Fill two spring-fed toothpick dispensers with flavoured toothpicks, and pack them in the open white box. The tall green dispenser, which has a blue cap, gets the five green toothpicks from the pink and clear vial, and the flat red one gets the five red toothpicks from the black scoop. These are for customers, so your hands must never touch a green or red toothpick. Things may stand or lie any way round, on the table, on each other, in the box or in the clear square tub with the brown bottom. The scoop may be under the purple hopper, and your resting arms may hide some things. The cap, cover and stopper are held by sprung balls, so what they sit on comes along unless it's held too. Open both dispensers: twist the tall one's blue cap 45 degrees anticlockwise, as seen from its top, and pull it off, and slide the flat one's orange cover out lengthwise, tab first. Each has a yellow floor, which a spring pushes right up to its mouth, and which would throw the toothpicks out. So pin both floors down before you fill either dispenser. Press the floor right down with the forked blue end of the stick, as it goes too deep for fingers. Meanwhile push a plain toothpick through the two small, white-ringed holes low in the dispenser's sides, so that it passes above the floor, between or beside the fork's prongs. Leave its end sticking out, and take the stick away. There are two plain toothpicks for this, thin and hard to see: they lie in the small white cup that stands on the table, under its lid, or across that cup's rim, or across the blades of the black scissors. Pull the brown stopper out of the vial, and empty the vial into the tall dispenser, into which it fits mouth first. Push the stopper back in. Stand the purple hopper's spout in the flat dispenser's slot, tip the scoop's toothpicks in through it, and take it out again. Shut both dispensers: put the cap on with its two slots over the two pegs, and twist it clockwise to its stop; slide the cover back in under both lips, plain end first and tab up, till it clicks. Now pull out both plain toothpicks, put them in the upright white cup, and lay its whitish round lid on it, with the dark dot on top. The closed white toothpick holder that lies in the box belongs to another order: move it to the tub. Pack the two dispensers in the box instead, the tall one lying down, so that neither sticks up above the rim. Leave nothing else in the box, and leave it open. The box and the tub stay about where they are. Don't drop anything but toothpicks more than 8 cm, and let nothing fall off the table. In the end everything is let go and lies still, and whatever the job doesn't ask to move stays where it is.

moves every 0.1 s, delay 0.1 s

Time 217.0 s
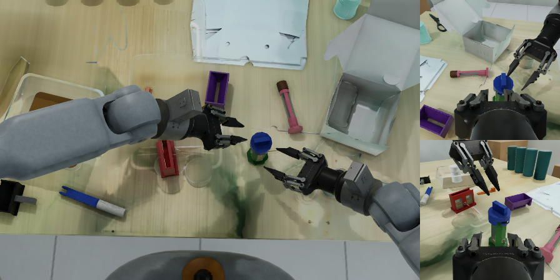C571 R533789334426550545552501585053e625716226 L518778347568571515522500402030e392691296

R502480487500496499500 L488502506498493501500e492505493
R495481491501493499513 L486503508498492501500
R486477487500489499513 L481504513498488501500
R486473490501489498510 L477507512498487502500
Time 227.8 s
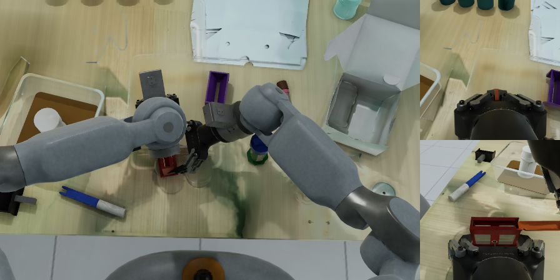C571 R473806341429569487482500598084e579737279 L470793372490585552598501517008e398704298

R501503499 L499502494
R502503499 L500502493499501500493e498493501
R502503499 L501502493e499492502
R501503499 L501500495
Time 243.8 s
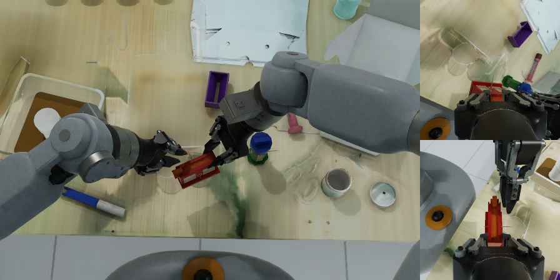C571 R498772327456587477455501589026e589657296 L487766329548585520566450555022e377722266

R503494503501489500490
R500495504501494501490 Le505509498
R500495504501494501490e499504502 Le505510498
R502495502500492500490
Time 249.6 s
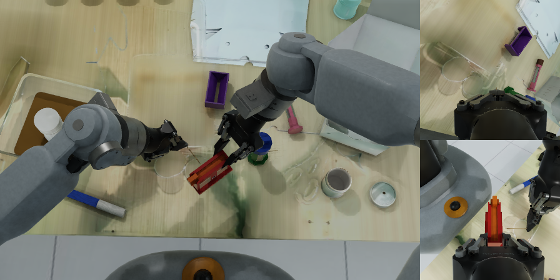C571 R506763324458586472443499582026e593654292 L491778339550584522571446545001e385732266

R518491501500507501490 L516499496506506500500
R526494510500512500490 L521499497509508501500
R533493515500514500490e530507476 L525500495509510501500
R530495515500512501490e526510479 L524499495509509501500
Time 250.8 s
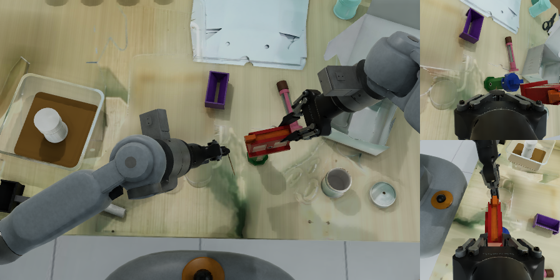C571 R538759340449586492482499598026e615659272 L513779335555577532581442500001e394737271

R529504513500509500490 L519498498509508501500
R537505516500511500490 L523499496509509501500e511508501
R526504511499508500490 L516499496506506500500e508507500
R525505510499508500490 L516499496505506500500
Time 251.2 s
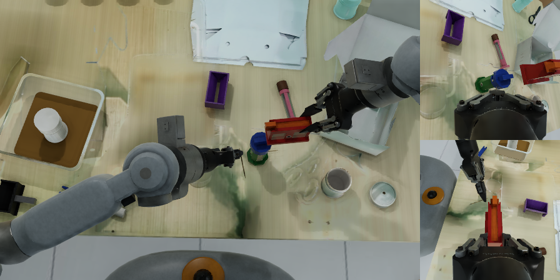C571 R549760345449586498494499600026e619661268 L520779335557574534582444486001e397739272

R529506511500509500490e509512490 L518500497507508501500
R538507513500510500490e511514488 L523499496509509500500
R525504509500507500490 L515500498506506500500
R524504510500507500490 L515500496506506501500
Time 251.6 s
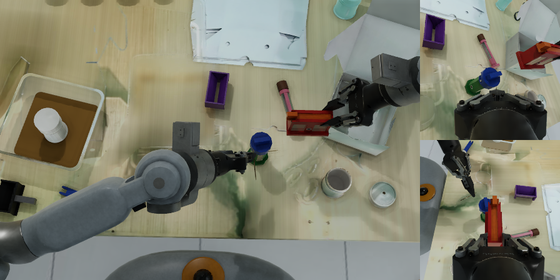C571 R559762349449586503504499600026e621664265 L526779333560572535580446473001e399739273

R529506512500508500490 L518499498508507501500
R538508514500510500490 L523499495509509501500e506494512
R526506509499507500490 L515500498506506500500e502491512
R524508510499506500490 L515499498506506500500
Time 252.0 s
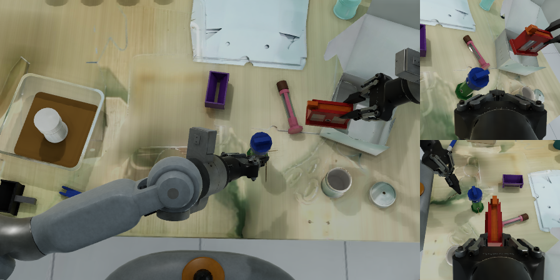C571 R570764353450586509515499599026e622666264 L533779332563569537577451460001e402739276

R527510514500507500490e501512502 L517500499508508501500
R534513517500509499490e501515502 L522500496509509501500
R524509512500507500490 L515500498506506501500
R521511514500505500490 L515500496506506501500e506492513
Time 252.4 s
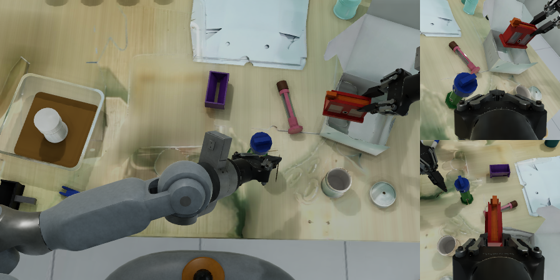C571 R581768359451586514525499597026e621670266 L541780331566566537573457447001e404737280

R522513520500505500490 L518498498508508501500e507490515
R527517524499506499490 L522499496509509501500
R519513516499505500490 L515500498506506501500
R517517515500504500490 L517501497506507501500
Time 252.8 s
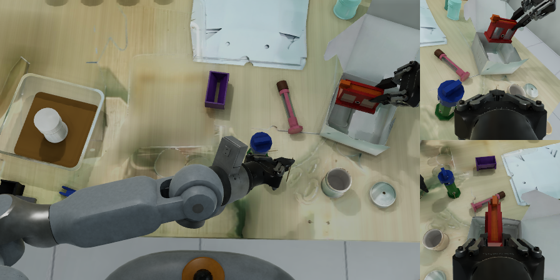C571 R589772366452586516531499595026e619673271 L547780330568563537568464436001e407735284

R517522517500504500490 L521499498509509501500e511491515
R519525518500504499490 L523499496509509501500e512489516
R512515510 L526500496512511502500
R505506503 L531500496514513502500
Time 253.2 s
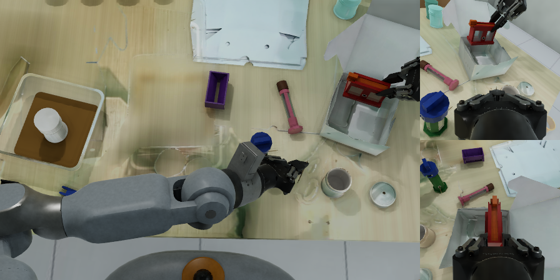C571 R594779372453586519535499594026e615677276 L558780329573559536557477421001e413732290

L531501495513513501500
L526501497510511501500
L520501498508508502500
L512499499505504501500
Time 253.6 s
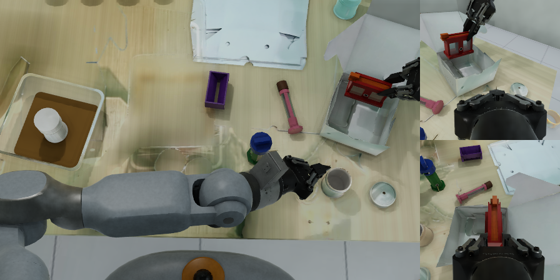C571 R594779372453586519535499594026e615678277 L567780327576555534546490412001e419730294

L510500498504504500500
L511500499505505500500
L511499499505505500500
L509498499504504500500
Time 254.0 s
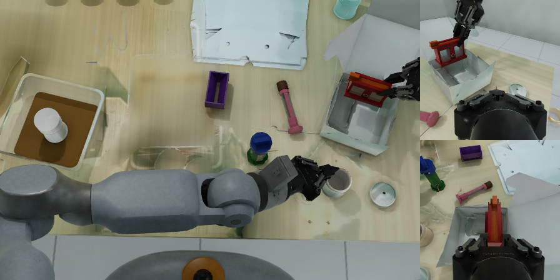C571 R594779372453586519535499594026e615678277 L571780327578554532541495409001e422729296

L507498499503503500500
L508498499503502500500
L507498499503502500500e506494506
L507498499502503500500e506493506
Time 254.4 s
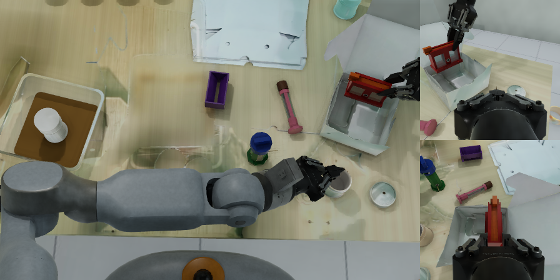C571 R594779372453586519535499594026e615678277 L573780326579553532538499408001e424727297

L506499500502503500500
L504499500
L502499499
L501497500
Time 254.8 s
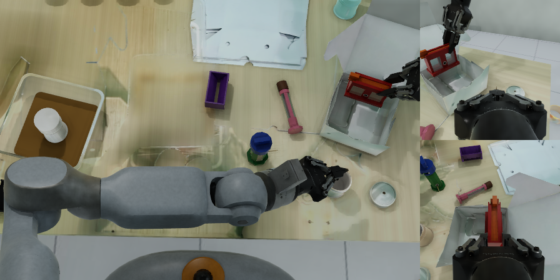C571 R594779372453586519535499594026e615678277 L574781326579553531536500407001e426726298

L501497500
L501498500
L501498500
L501498500
L501498500
L501498500
L501498500
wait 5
R503515499 L502510500
R505528499 L504519501
R505525496498500500490 L501520499
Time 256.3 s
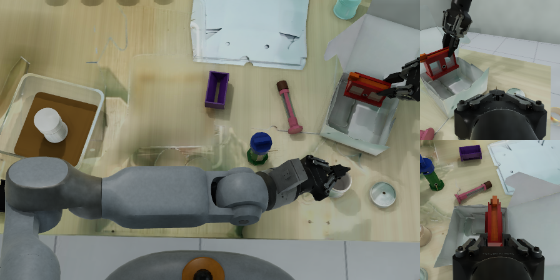C571 R595785372453586518535499594026e614681278 L576783326580552531536501407001e427727298

R503521498 L499518499
R502520501 L499515500
R501522499 L498517499e501512492
R501519498 L498515499e500512492
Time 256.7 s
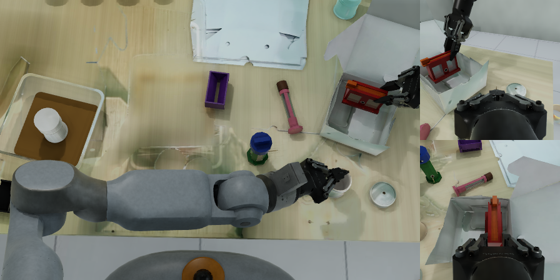C571 R595793372453586518534500594026e611686281 L576788326580552531535501406001e428729297

R501512500 L499510499
R501509500 L499509501
R501507500 L500509500
R501506500 L499512499
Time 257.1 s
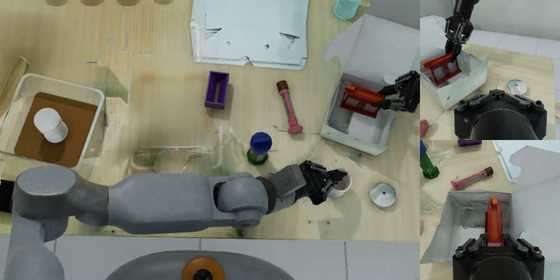C571 R596796372453586518535500594026e610688282 L576790327580552531536501407001e428731295

R501505500 L499511498
R500505500e501506498 L498510499
R500505499e501506498 L498509499
R500505499 L499510498e500508494
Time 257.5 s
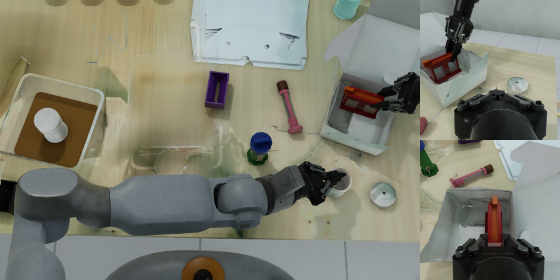C571 R595798372453586518534499594026e610690282 L576793327580552531536501407001e428733294

R502504499 L499509498e500508494
R501502500 L499506499500500500514
L499503501500500500509
L499503500499500500506
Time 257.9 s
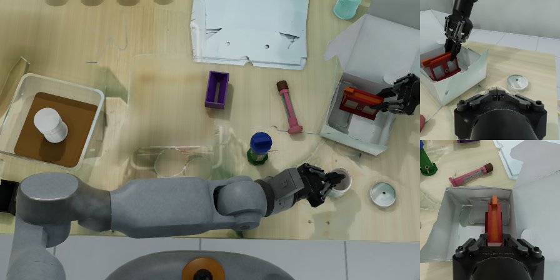C571 R596798372453586518535500594026e609691282 L576794326580552531535501406009e428734294

L498503500
L498502500
L498502500
R500500499500500500514 L498502500
R500500499500500500508 L498502500
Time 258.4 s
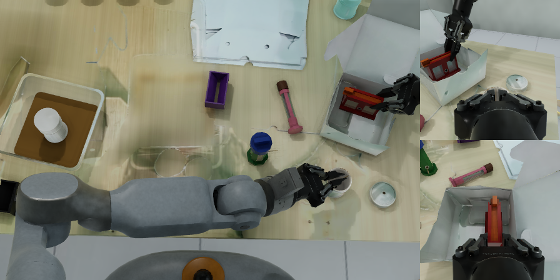C571 R596798372453586518535500594026e609691282 L576794326580552530535501406008e428734293

R500500500500500500506 L498503500
L499502500
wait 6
R511481495 L485484495
R521462491 L471466490
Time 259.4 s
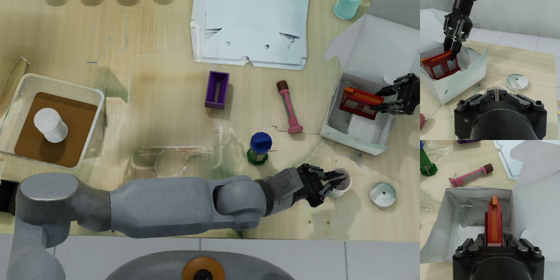C571 R598794370453586517534500594033e612688280 L571792325579553531536500407008e423732293

R518456492 L466467489501501501500
R504463493501498499500 L469478488
R493468491500496500500 L466488489500502501500e466492491
R495479495 L478493493e478495493
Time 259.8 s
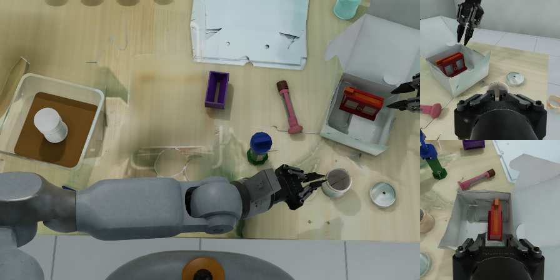C571 R600781368453587516532499595033e617681274 L558785322579554530535501406008e411728292

R486490493500497500500e508495488 L479495495500502501513
R473496488500495499500e509496488 L472497493499503502513
R462493488501493500500 L461499496500503503510
R474494492500495500500 L477498495
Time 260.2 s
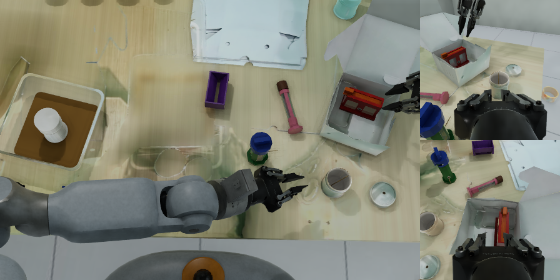C571 R592779364453587514527499596033e619678271 L548784320578556527532501405020e402725289

R476498492500496500500 L477501496500502502510
R473503489500495499500 L471502495499503503510
R464504485500493499500 L462505499500503504507
R476502490500495499500 L477502498500502502500
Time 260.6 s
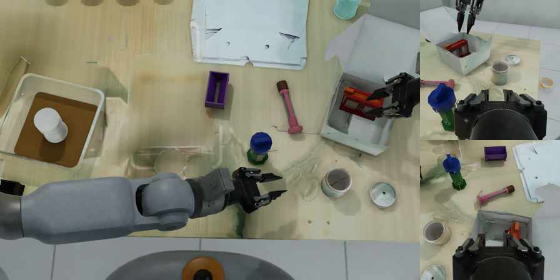C571 R581780360453588510519499598033e620677270 L535785319577559524529501404030e392719286

R477502490499496499488 L478507501499502503513
R473504489499495499488e501505498 L474511502499504503513
R464505486500493499492e501507499 L465515509500504505509
R475503491500496500500 L477511507500502504500
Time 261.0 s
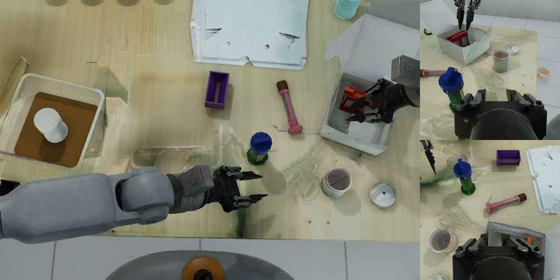C571 R572781356455589507513499599022e620677270 L526789320575563519524501403042e387715284

R476505489500495500500 L485507517500502503514e498495501
R472507488500494499500 L487507525499505504514
R463509484499493499500 L483508538500504506510
R464511484499493499500 L492502542500503505500
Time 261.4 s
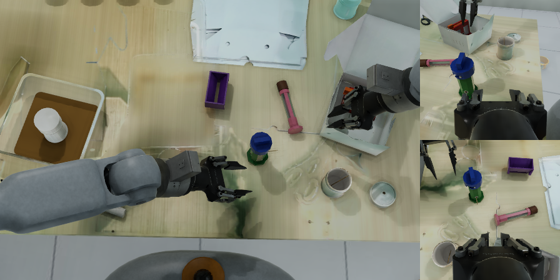C571 R560783352455589504505498600022e619678271 L520792330572568513518500402055e388711287

R466513485499493499500 L500499540500503504500
R469513485499494499500 L504496538500502503500
R479509489499496499500e497509504 L502496528501501502500
R484510491499497499500e498510503 L500498514
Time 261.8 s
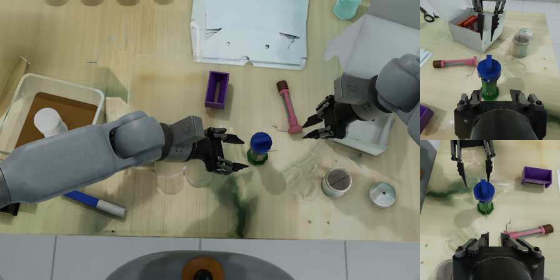C571 R550787348457590500498499600022e617679274 L521791341570570511516500401055e392708291

R484511493500498500500 L500500504
R485511493500497500500
R488509493
R491508495
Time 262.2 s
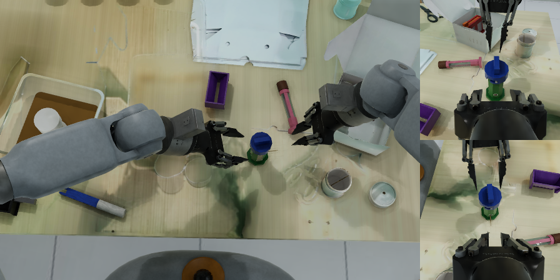C571 R545791346457590499495499600022e616682276 L521792342570570512516501401055e393708292

R493507495499499500500
R494506496
R495506497499499499500
R496506497
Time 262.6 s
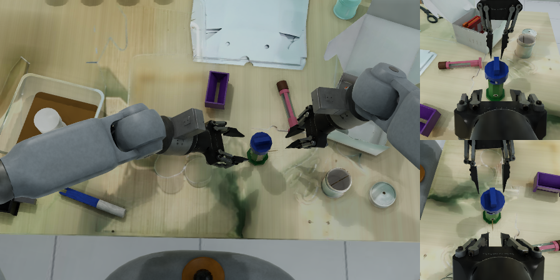C571 R542793345457590498493499600022e615683277 L521791342570570512516501401055e393707293

R496505497500499500500 Le501493504
R497505497 Le501493504
R497504497
R498502498
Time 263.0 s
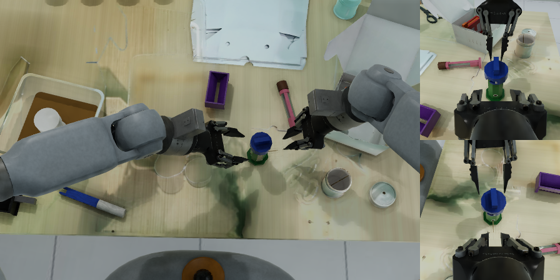C571 R542794345457590498493499600022e614683278 L521791342570570512515501401055e394706293

R499501498
R499501498
R499501498
R500501498
R500501498
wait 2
R495513499 L507506501
R490522500 L514511503
R491521498 L513511501
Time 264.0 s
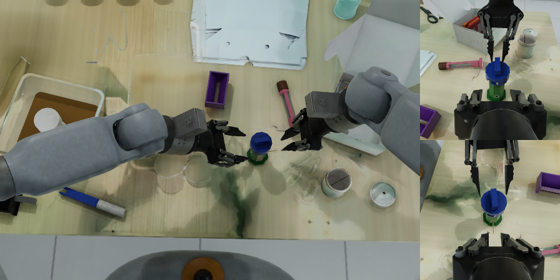C571 R539799344457590497492499600022e613685279 L525793343570570512515501401055e396707295

R494516499 L508510501
R495514500 L506509502
R494514499 L507509500
R495512499 L505507500
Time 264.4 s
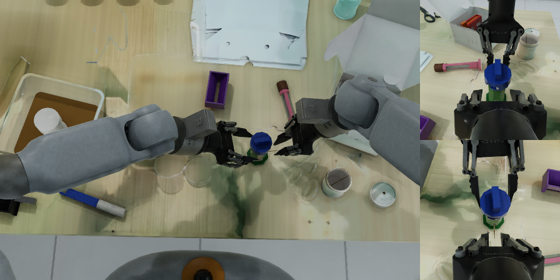C571 R537804344457590497492499600022e611688281 L527796343570570512515501401055e399709296

R498506500 L504507500
R500502501 L504506500
L504506500
L504506500
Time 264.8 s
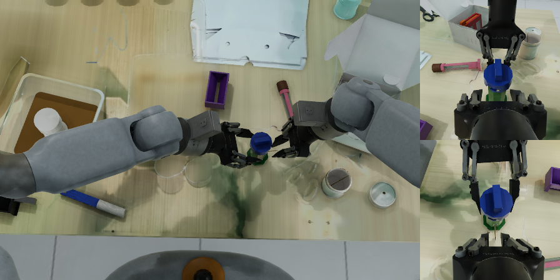C571 R536805344457590497492499600022e610689282 L529798344570570512515501401055e401711297

L503506500
L503506500
L502504500
R499500499499500499477 L501503499500501500460
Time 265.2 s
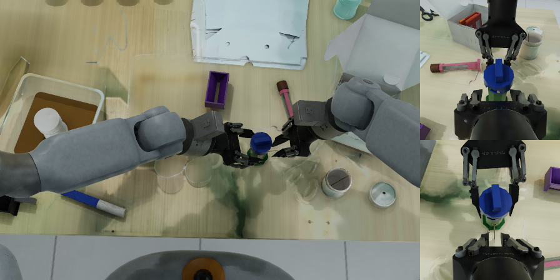C571 R536805344457590497492499600022e610689282 L530799344570570512515501401055e403711297

R500500499499500499477 L500502499500501500460
R500500501500500500486e501504498 L499502499500500500460
Re502503498 L499501500500500500467
L499501500500500500467
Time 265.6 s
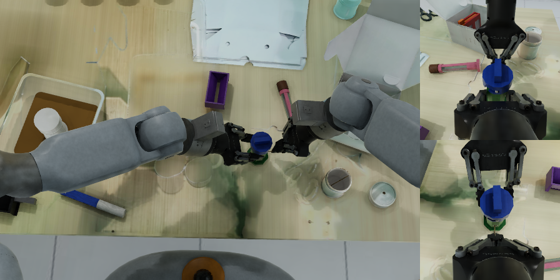C571 R536806344458591497492500600001e610689282 L531799344571570511515501401034e403711297

L499501500500500500467
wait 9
R512499501
R524499502
R533500504 L498502500
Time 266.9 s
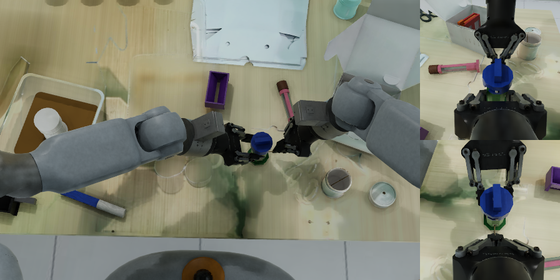C571 R539805344457590496492500600001e611689280 L531799343571570511514501401035e403712297

R533501504 L498501501
R525489499505495495499
R517478495510490491499
R505472492512488491499e516484480 L499501500500500500514
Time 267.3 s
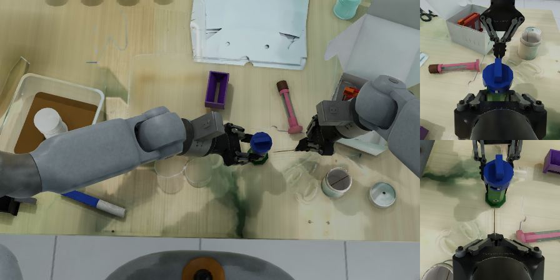C571 R552800344466594502484492598001e616685274 L531799344571570511515501401035e403712297

R504476490511487491499e515488480 L499501500500500500513
R505480490511488491499 L500501500500500500517
R505482491511488491499 L503498499500500500509
R505485489511487491499 L497491498500500500511
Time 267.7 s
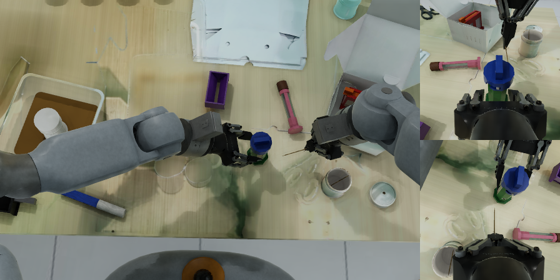C571 R555794342477597511468481593001e621680268 L529801344570571512516501401050e401711296

R506487489511487491499 L491483496500501499508
R505489490510489492499 L482475496500501499513
R505490491509490493499 L479471495500501499510
R503493492507492494499 L484473495500500498507
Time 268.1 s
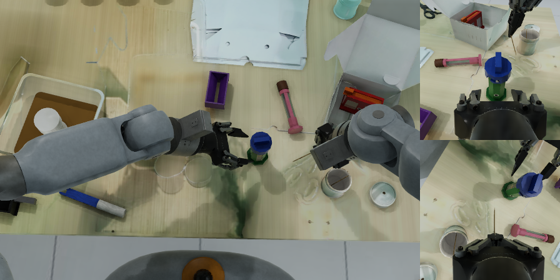C571 R558789339486596523451473583001e624677262 L521794343569571511515501401064e395707294

R503494492506493494499 L483475495500500498508
R504493493507492494499 L479475493500501499507
R504493493507491494499 L475473495501501499505
R504494492507492494499 L476474494
